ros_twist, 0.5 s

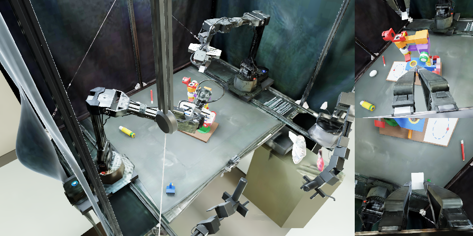R 55 -140 292, 7 3 -100, 87 49 7, 22. L -109 58 270, 61 -71 -35, -79 -55 -26, 0. Camera -682 661 1017, 54 -46 -71, -66 -75 0

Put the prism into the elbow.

right_twist: {linear: {x: -0.016, y: 0.065, z: 0.034}, angular: {x: -0.06, y: -0.11, z: 0.70}}
right_gripper: {position: 0.000}
left_twist: {linear: {x: 0.000, y: 0.000, z: 0.000}, angular: {x: 0.00, y: 0.00, z: 0.00}}
left_gripper: {position: 0.000}
